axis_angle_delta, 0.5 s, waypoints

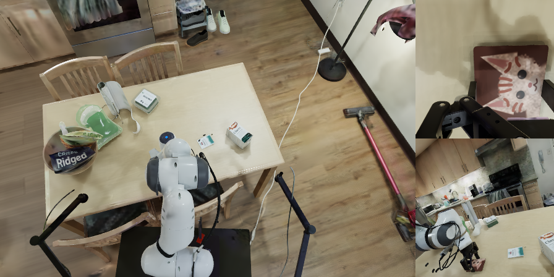R 536 77 10, 1 -1 -100, 91 41 0, 78. Camera -102 -100 1589, 46 0 -89, 0 -100 1

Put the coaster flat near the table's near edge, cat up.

position: 0.6 0.1 -0.3; rotation: 0.28 -0.51 0.81 0.6; gripper: 8.8
